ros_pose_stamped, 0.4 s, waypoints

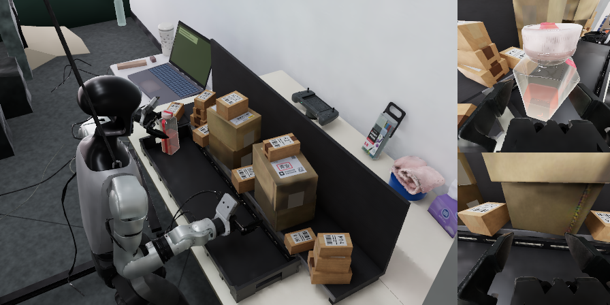R 321 -149 75, 98 14 -13, 13 -99 -2, 82. L 261 305 96, 67 -69 -27, -72 -70 1, 82. Camera -117 -874 994, 35 69 -64, 89 -46 -1
right_pose: {position: {x: 0.3207, y: -0.1485, z: 0.0748}, orientation: {x: -0.750, y: -0.045, z: -0.658, w: 0.051}}
right_gripper: {position: 0.0818}
left_pose: {position: {x: 0.2611, y: 0.3048, z: 0.0958}, orientation: {x: 0.736, y: -0.309, z: 0.553, w: 0.239}}
left_gripper: {position: 0.0818}

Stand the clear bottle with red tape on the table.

left_pose: {position: {x: 0.2607, y: 0.3032, z: 0.0945}, orientation: {x: 0.735, y: -0.312, z: 0.551, w: 0.242}}
